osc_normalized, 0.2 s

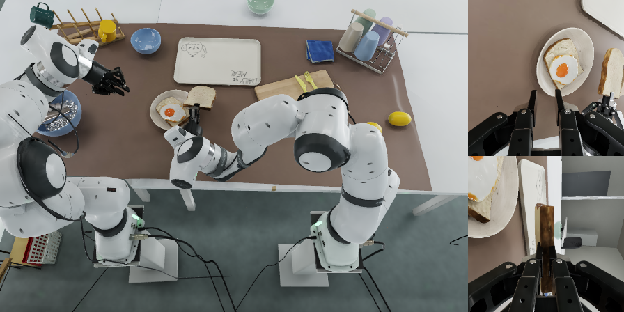R 392 124 112, 98 -4 -21, 21 -4 98, 10. L 412 384 176, 13 -47 -87, 30 -82 49, 24. Camera -289 -27 1125, 43 1 -90, 3 -100 1

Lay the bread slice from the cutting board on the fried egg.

[-0.020, 0.137, -0.002, -0.004, 0.000, 0.154, 0.79, -0.101, -0.006, -0.158, -0.102, -0.049, 0.065, 0.46]
